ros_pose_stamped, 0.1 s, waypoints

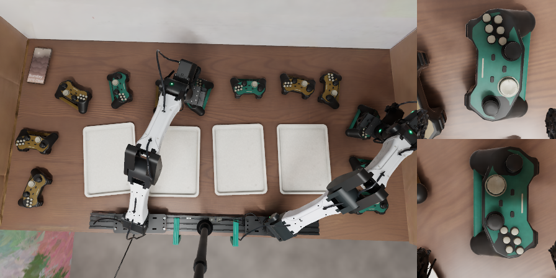R 386 -623 115, 41 -9 -91, -43 -90 -10, 92. L 496 73 115, 28 -14 -95, -26 -96 7, 92. Camera 142 8 1147, 17 -1 -99, 2 -100 1
right_pose: {position: {x: 0.3855, y: -0.6229, z: 0.1149}, orientation: {x: -0.950, y: 0.229, z: -0.213, w: 0.002}}
right_gripper: {position: 0.0918}
left_pose: {position: {x: 0.4963, y: 0.0734, z: 0.1148}, orientation: {x: 0.980, y: -0.122, z: 0.151, w: 0.054}}
left_gripper: {position: 0.0918}

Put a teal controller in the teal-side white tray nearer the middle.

right_pose: {position: {x: 0.3878, y: -0.6369, z: 0.1089}, orientation: {x: -0.947, y: 0.242, z: -0.211, w: -0.009}}
left_pose: {position: {x: 0.4986, y: 0.0634, z: 0.1048}, orientation: {x: 0.978, y: -0.132, z: 0.151, w: 0.060}}
